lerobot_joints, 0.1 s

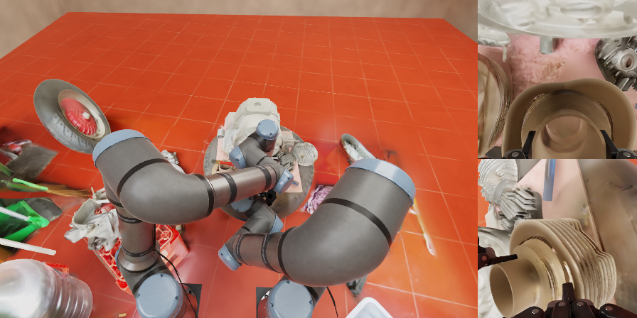R joints -40 -91 -150 -7 49 148, 473 -98 332, 69 -20 -70, -67 20 -71, 0. L joints 45 -73 106 -131 -81 -48, 544 -113 347, 22 1 -98, 5 -100 0, 62. Camera -107 -43 1183, 64 3 -77, 4 -100 0
{"right_j1.pos": -40.3, "right_j2.pos": -91.1, "right_j3.pos": -149.9, "right_j4.pos": -6.6, "right_j5.pos": 49.4, "right_j6.pos": 147.6, "right_grip.pos": 0, "left_j1.pos": 44.7, "left_j2.pos": -73.1, "left_j3.pos": 105.7, "left_j4.pos": -131.1, "left_j5.pos": -80.6, "left_j6.pos": -47.7, "left_grip.pos": 71}

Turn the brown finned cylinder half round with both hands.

{"right_j1.pos": -40.4, "right_j2.pos": -90.7, "right_j3.pos": -153.0, "right_j4.pos": -1.2, "right_j5.pos": 50.0, "right_j6.pos": 143.5, "right_grip.pos": 0, "left_j1.pos": 43.5, "left_j2.pos": -73.5, "left_j3.pos": 105.5, "left_j4.pos": -129.5, "left_j5.pos": -79.9, "left_j6.pos": -53.2, "left_grip.pos": 26}
